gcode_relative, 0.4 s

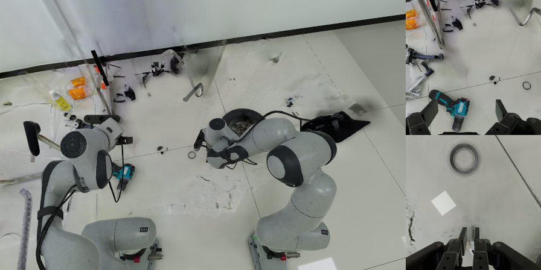R 425 -49 35, -1 1 -100, 93 -36 -1, 15. L 353 356 392, 50 -1 -87, 0 -100 1, 87. Camera -99 34 1256, 48 -3 -88, -1 -100 2

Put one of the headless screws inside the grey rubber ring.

T1 G91 G1 X-0.3 Y0.2 Z-0.3 A0.0 B0.0 C0.0 S14.6
